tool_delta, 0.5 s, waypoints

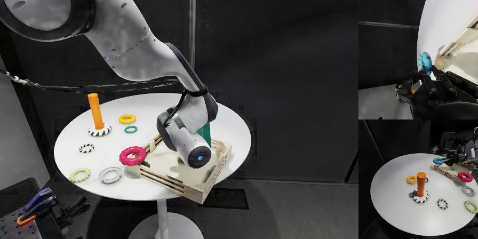R -30 432 756, -24 24 94, 5 97 -23, 28. Camera 528, 0 48 88, 100 1 0

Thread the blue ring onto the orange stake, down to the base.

R404404528499461490472
